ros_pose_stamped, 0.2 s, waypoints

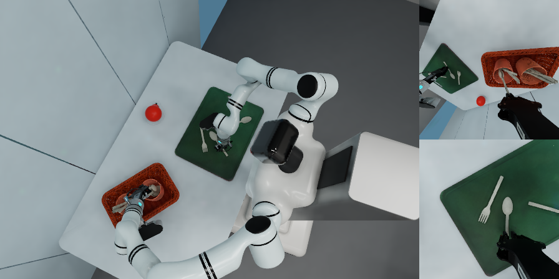R 210 -95 27, -4 3 -100, -55 -84 0, 17. L 439 231 210, 30 -46 -83, 64 75 -18, 2. Camera 138 242 1312, 11 -26 -96, -92 -39 0
right_pose: {position: {x: 0.2101, y: -0.0948, z: 0.0270}, orientation: {x: -0.958, y: 0.285, z: 0.023, w: 0.008}}
right_gripper: {position: 0.0171}
left_pose: {position: {x: 0.4386, y: 0.2314, z: 0.2103}, orientation: {x: 0.306, y: 0.907, z: -0.178, w: 0.228}}
left_gripper: {position: 0.0024}

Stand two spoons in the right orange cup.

right_pose: {position: {x: 0.2113, y: -0.0946, z: 0.0221}, orientation: {x: -0.958, y: 0.285, z: 0.023, w: 0.008}}
right_gripper: {position: 0.0165}
left_pose: {position: {x: 0.4356, y: 0.2292, z: 0.1951}, orientation: {x: 0.305, y: 0.908, z: -0.178, w: 0.227}}
left_gripper: {position: 0.0000}
